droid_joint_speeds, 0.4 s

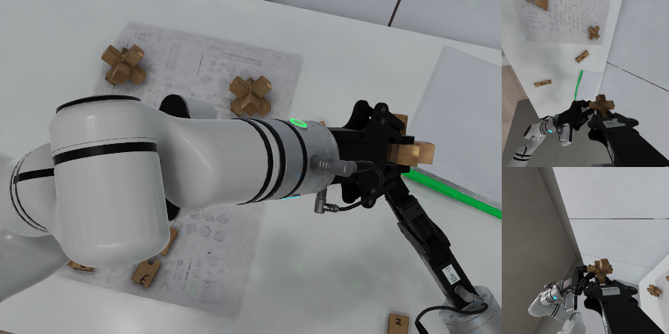R joints 10 92 -144 -64 25 -75 94, 355 -107 333, 58 72 37, 40 15 -90, 19. L joints -75 -113 -94 -107 -43 103 19, 375 -99 373, 41 -58 -71, 90 12 42, 19. Camera 157 -17 949, 28 7 -96, 26 -97 0

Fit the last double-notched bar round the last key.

[0.00, 0.00, 0.00, 0.00, 0.00, 0.00, 0.00, 1.00, 0.00, 0.00, 0.00, 0.00, 0.00, 0.00, 0.00, 1.00]
